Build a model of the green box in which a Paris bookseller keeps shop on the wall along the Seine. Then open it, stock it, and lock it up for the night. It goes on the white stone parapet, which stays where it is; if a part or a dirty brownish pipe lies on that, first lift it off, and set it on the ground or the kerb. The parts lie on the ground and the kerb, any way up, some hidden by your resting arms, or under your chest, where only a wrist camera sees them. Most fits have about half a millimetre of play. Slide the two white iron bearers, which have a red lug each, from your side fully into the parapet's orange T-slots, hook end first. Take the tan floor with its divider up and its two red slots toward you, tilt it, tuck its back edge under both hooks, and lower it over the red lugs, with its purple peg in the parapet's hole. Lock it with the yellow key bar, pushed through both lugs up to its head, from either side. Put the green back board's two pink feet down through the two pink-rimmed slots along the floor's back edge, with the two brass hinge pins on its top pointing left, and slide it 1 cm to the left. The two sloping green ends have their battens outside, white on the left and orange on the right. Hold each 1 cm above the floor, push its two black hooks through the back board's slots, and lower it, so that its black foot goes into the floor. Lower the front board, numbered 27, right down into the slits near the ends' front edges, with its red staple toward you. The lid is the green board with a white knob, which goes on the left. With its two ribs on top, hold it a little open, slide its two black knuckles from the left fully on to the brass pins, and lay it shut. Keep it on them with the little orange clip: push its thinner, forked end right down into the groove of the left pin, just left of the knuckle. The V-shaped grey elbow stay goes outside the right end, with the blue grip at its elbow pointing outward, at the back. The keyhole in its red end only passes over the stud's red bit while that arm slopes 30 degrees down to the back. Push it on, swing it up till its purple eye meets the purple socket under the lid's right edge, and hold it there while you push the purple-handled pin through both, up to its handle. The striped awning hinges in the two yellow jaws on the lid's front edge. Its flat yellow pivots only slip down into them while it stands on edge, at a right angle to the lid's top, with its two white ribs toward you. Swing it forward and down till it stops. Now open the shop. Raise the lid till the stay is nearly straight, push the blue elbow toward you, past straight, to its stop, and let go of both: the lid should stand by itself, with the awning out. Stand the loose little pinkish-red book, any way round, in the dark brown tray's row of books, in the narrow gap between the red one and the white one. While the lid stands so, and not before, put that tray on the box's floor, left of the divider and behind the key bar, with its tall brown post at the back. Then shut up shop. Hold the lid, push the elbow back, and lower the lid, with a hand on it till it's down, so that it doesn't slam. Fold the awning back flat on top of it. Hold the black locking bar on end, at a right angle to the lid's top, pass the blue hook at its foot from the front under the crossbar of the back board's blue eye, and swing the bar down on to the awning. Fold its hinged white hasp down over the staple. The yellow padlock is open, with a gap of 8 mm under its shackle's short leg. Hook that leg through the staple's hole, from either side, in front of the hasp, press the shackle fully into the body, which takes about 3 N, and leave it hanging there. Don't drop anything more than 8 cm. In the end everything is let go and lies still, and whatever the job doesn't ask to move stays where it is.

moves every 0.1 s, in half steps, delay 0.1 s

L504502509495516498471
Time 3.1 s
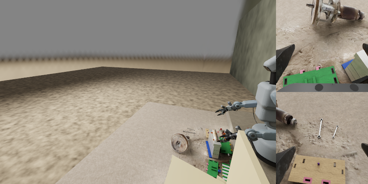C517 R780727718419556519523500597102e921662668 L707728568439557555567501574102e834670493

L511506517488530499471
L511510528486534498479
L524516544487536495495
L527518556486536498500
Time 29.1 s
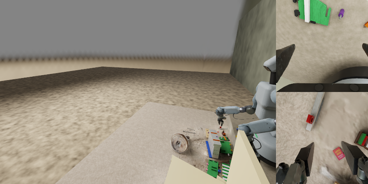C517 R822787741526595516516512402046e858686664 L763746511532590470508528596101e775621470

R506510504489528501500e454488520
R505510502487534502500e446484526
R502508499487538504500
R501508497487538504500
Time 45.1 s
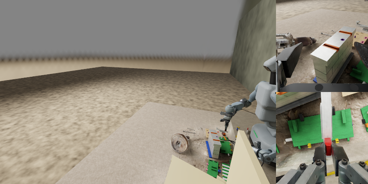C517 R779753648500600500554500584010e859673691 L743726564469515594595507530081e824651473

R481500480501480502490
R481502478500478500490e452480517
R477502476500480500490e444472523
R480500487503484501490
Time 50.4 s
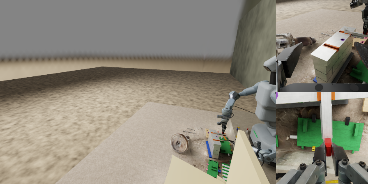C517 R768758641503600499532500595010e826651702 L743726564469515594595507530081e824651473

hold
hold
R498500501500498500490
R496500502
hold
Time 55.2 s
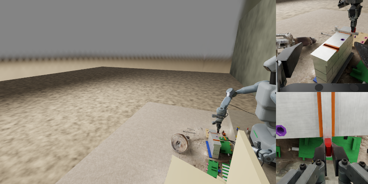C517 R754758645503600500530499595010e812641699 L743726564469515594595507530081e824651473

R487500504e482482495
R487502504e479480494
R486502507
R489502505
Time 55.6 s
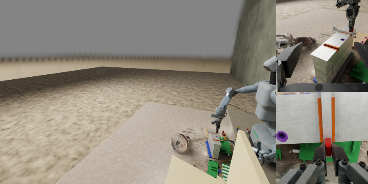C517 R752758646503600500531500595010e809639698 L743726564469515594595507530081e824651473

R488502503
R493502504
R495502503e492492497
R495502503e493492499
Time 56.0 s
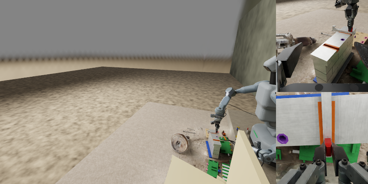C517 R751758647504600499530500595010e808638698 L743726564469515594595507530081e824651473

R495502503
R495502503
R495502503
R495502503
R495502503
R496500502500500500514
R498500501500500500510
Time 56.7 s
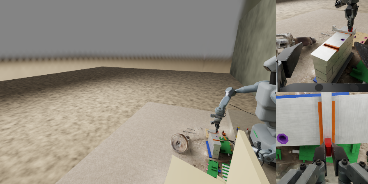C517 R751758646504600499530500595011e808637698 L743726564469515594595507530081e824651473

R500500500500500500508
hold
hold
hold
R502472499500500500540
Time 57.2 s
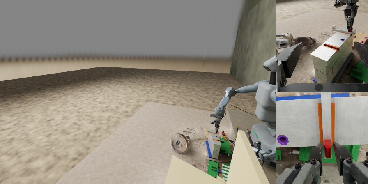C517 R750758647504600499530499595019e808637698 L743726564469515594595507530081e824651473

R500444500500500500540
R519438502500500500540
R548448503502502499540
R570466502503502496540
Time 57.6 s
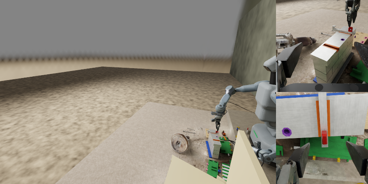C517 R754749648504600500531498595067e810633702 L743726564469515594595507530081e824651473

R572474498501502497527
R573480500501502497512e546504531
R549488500e531508518
R548488494501502497500
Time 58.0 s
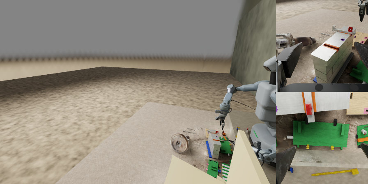C517 R767744649506600502533496594100e817631709 L743726564469515594595507530081e824651473

R559484502503504496500
R573482504502504495500
R548488503
R548488503501502497500
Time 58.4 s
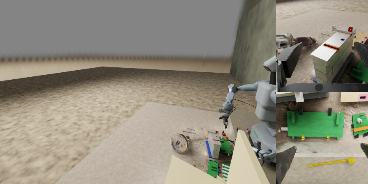C517 R778741650508600503536494593100e823630713 L743726564469515594595507530081e824651473

R560484509505504496500
R574482511504504494500
R546488502
R546488507503504496500
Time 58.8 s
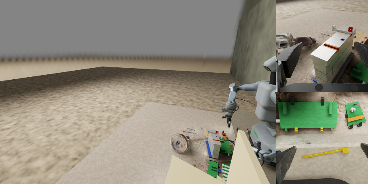C517 R789739651511599505538491592100e829628716 L743726564469515594595507530081e824651473

R560484513506508495500
R574482515505508493500
R546490507
R545490509505504496500
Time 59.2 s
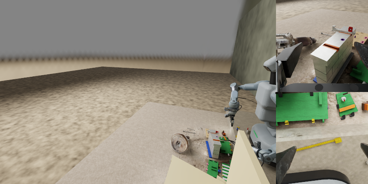C517 R801736654515599508543486589100e835626719 L743726564469515594595507530081e824651473

R560488518505508493500e515476513
R573486522506508490500e523470515
R544490517505504496500
R545494514505506496500
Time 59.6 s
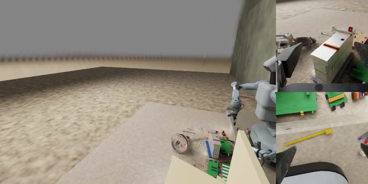C517 R812733658520597511546481586100e839623721 L743726564469515594595507530081e824651473

R558494523507510492500
R571492528508510489500e526478512
R547496515504506494500e508478507
R545496514505504496500
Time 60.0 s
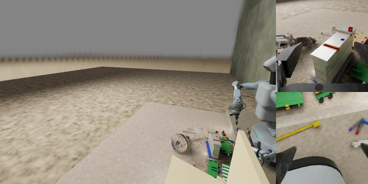C517 R822732662525596514551475582100e843621723 L743726564469515594595507530081e824651473

R557496521506508495500
R569496522506508490500
R549498514504506494500
R539500508503504496500e509484505
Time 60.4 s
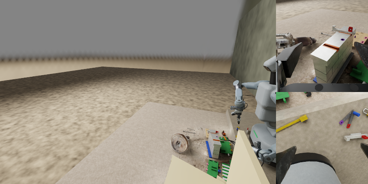C517 R832731666530594516554469579100e848618724 L743726564469515594595507530081e824651473

R539500508503504496500e504480503
R537498508
R530498507501502497500
R524498504
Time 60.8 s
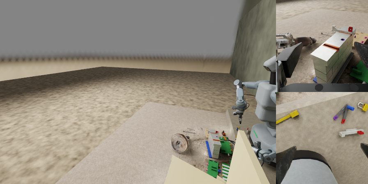C517 R840731668532593517555467577100e850616725 L743726564469515594595507530081e824651473

R517500503501502497500e494486501
R517500503e487484500
R514500506502502499500
R515498504
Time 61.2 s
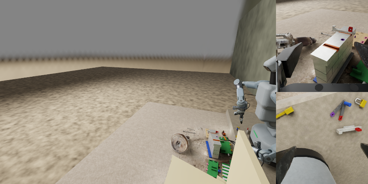C517 R843731669533593517555466576100e850614725 L743726564469515594595507530081e824651473

R514498502
R510500502e491490500
Re484492499
hold
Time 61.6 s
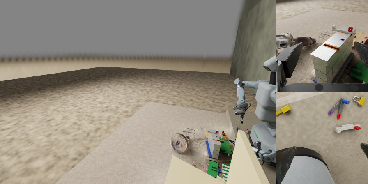C517 R845731669534593517556466575100e851612726 L743726564469515594595507530081e824651473

hold
hold
hold
R520506490497486504460
R540514481493472508460
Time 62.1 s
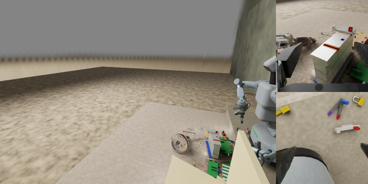C517 R845732669532593518555466576096e850612726 L743726564469515594595507530081e824651473

R566518475489466505460
R572522483488466503473
R572526492488466503485
R573528500489466505494e535496503
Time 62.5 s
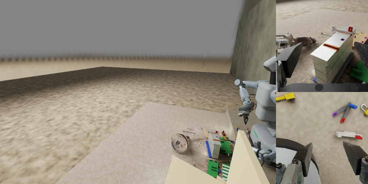C517 R854736667520596519536475590049e855613726 L743726564469515594595507530081e824651473

R577530507491466504500
R579530515491466504500
R574534524491468504500e559482502
R575536530493470504500
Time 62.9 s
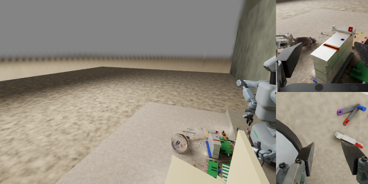C517 R866743668509599514512484598045e862611727 L743726564469515594595507530081e824651473

R550522525496482502500
R547522528496482502500
R544532532493472508500
R547524533499482503500e532490498
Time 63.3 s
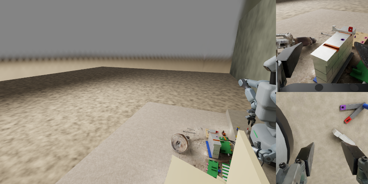C517 R875748672502599510495490599045e869608727 L743726564469515594595507530081e824651473

R546524535499480503500e530490499
R544530536493472508500
R543524539497480504500
R543522542497480504500
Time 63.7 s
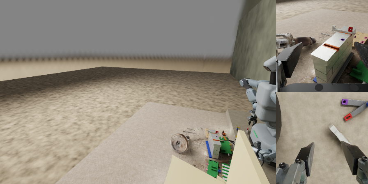C517 R884754677496600506479493598045e872607727 L743726564469515594595507530081e824651473

R540528541493470508500
R542522540496480502500
R540520541496480502500
R537524544493470508500
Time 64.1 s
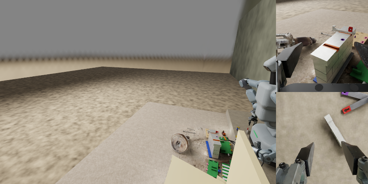C517 R890758684491600500464497593045e870608727 L743726564469515594595507530081e824651473

R548526561495464507500
R543522561494466505500
R527514542497480504500e515500499
R520510537497482504500e521496498
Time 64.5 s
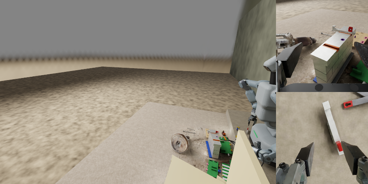C517 R896762692486599492444499583045e869610727 L743726564469515594595507530081e824651473

R514506533494480505500
R510508544498480505500
R511506528499486503500
R510504520499488503500e523492498
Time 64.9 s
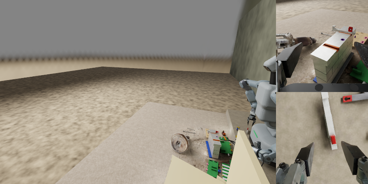C517 R899763698484598486434500575045e871609726 L743726564469515594595507530081e824651473

R502502519497488504500e528488498
R501502524499490503500
R496502524499490503500
R499500521497490504500e521492497
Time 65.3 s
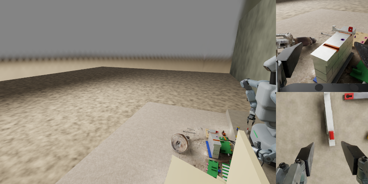C517 R900764701484597483428500570045e875608726 L743726564469515594595507530081e824651473

R502500519497488504500e530488497
R499502521500494504500
R494502514
R498502505
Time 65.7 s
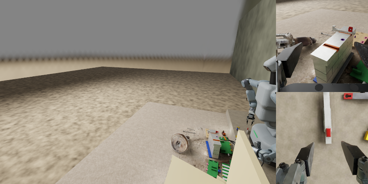C517 R900763704483596480424500565045e878607726 L743726564469515594595507530081e824651473

hold
hold
R496524497502500499482
R492544493502500499482
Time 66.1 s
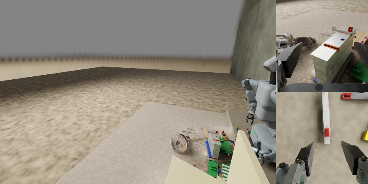C517 R899765704483597480424500565040e879609725 L743726564469515594595507530081e824651473

R487546491501500502488e525534492
R492538493e513532494
R497522499
R497520499
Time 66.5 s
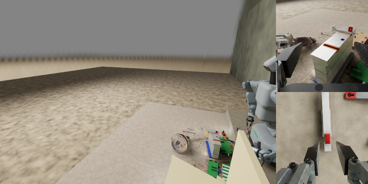C517 R897772702482596481424499565028e881614725 L743726564469515594595507530081e824651473

R497520499
R496518497
R499514498
R499512498
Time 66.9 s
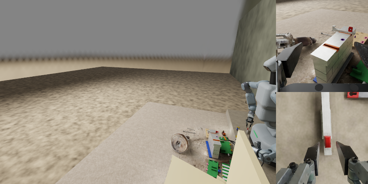C517 R897776701482597481424499565028e878618724 L743726564469515594595507530081e824651473

R497514499
R497516499
R497514499
R498508501
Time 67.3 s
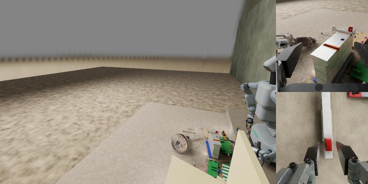C517 R896778701482597481424499565028e876621724 L743726564469515594595507530081e824651473

hold
hold
hold
hold
R498500501500500500471
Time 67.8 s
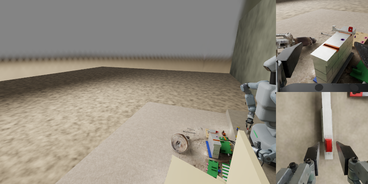C517 R896779701482597481424499565028e876622724 L743726564469515594595507530081e824651473

R500500500500500500471
R500500500500500500482
R500500500500500500490
R500500500500500500490
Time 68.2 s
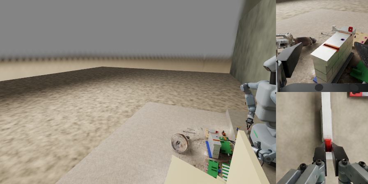C517 R896779701482597481424499565010e877621724 L743726564469515594595507530081e824651473

R500500500500500500490
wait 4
R500472500
R500442500
R475434476500512500490
R444442454499522503490
R426454440497522504490e579438479
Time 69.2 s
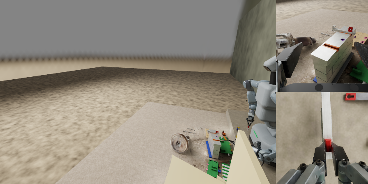C517 R895769699483597483427499568010e884610724 L743726564469515594595507530081e824651473

R433466446497518504490e520466495
R432472447498518505490
R461482466498508501490
R467482460497508499490e454498511
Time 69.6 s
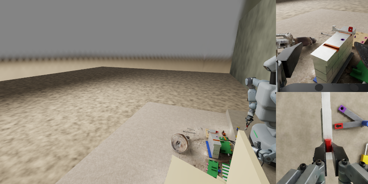C517 R883763690479597485436498577010e888603724 L743726564469515594595507530081e824651473

R456480459500514500490e449500514
R445476442498514501490
R470484457497508499490
R459486462496508502490
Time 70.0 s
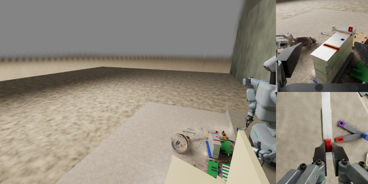C517 R875759683478597487443499582010e881602725 L743726564469515594595507530081e824651473

R448486463498512501490e487502502
R435480449499516503490e492504502
R460486464498508501490
R463486460496508502490
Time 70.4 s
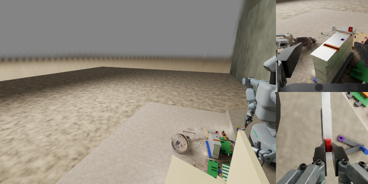C517 R866757677477597489450498587010e880603725 L743726564469515594595507530081e824651473

R452488461500512500490
R436482447498514501490
R458488460496508502490e522512494
R459490462496508502490e508516498
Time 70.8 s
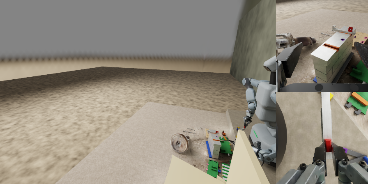C517 R857754670476597490457499590010e880605725 L743726564469515594595507530081e824651473

R454490460500512500490
R434484447499512503490
R463488460496506502490
R462490463496506502490
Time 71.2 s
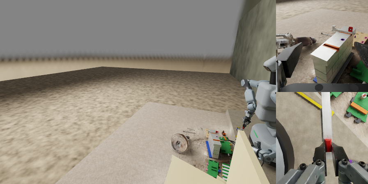C517 R848753663475597492465498594010e876610726 L743726564469515594595507530081e824651473

R454492460499510498490
R434488447498510501490
R459492462496506502490e477528498
R460492464497506504490e480530496
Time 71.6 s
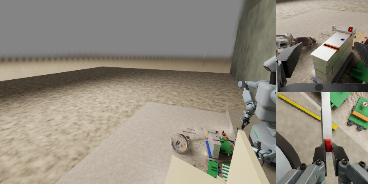C517 R838751656475597494471499596010e867616726 L743726564469515594595507530081e824651473

R454494460500512500490
R436490447498512501490
R457492463496506502490
R457494467499506503490e478530491
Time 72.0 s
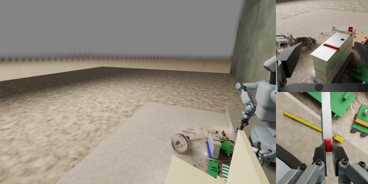C517 R828750648474597495479499598010e858625724 L743726564469515594595507530081e824651473

R451496464500510500490
R435494449496510502490
R456496470499506503490
R458496474501508502490
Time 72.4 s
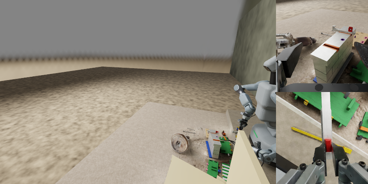C517 R820750642474597497485499599010e851631721 L743726564469515594595507530081e824651473

R452498466500512500490
R432496453499512503490
R457498472499506503490e480530483
R456498473499506503490e484530481
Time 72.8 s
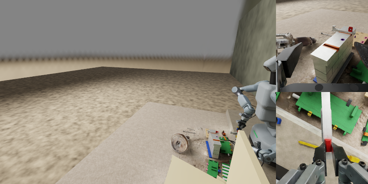C517 R811749635474597499492499600010e842638717 L743726564469515594595507530081e824651473

R451502468499512498490
R432498455499512503490
R455500475501508502490
R459502475500508500490
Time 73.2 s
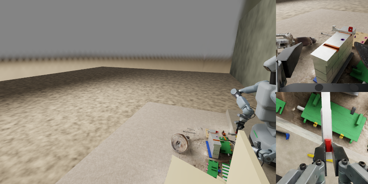C517 R801749629474597501499499600010e836644711 L743726564469515594595507530081e824651473

R449502469500512500490
R432500457499512503490
R459502475499508503490
R458502478501508502490e480522472
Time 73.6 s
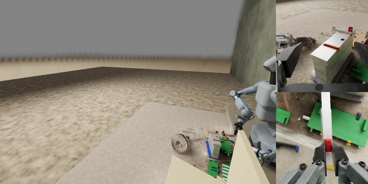C517 R792750622474597502507499600010e828649705 L743726564469515594595507530081e824651473

R449506469502510499490
R432502455499512503490
R457502476499510503490
R459504480500510500490
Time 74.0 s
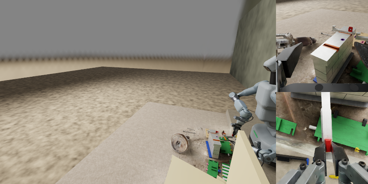C517 R782751616474596504514499599010e822654697 L743726564469515594595507530081e824651473

R450508471501512497490e459510458
R432506460499512503490e453512449
R455504480501508502490
R459506484501508502490
